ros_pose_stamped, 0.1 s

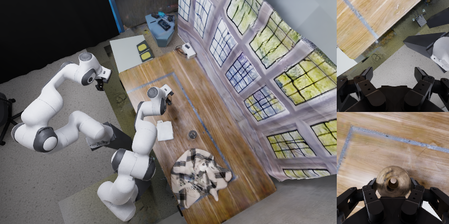R 571 230 186, 33 8 -94, 25 -97 0, 64. L 206 494 305, -3 -3 -100, -66 -75 4, 85. Camera 362 -204 1478, 13 25 -96, 89 -46 0
right_pose: {position: {x: 0.5706, y: 0.2297, z: 0.1855}, orientation: {x: -0.977, y: -0.126, z: -0.171, w: 0.020}}
right_gripper: {position: 0.0639}
left_pose: {position: {x: 0.2063, y: 0.4937, z: 0.3053}, orientation: {x: 0.937, y: -0.350, z: -0.008, w: 0.018}}
left_gripper: {position: 0.0849}

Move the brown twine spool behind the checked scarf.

right_pose: {position: {x: 0.5991, y: 0.1733, z: 0.1882}, orientation: {x: -0.979, y: -0.109, z: -0.171, w: 0.017}}
right_gripper: {position: 0.0244}
left_pose: {position: {x: 0.2063, y: 0.4938, z: 0.3053}, orientation: {x: 0.936, y: -0.350, z: -0.008, w: 0.018}}
